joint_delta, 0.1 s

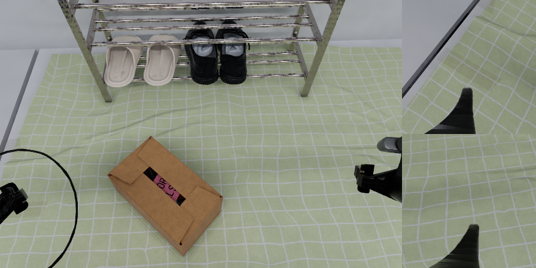R joints -3 54 -43 -4 41 7, 267 -324 210, 65 -9 -76, -13 -99 0, 80. L joints 33 52 -45 -3 45 3, 219 441 217, 56 35 -75, 54 -84 1, 79. Camera 6 50 777, 54 -2 -84, -3 -100 0

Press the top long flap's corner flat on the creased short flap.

R500500500500500500499 L496501503504498495501
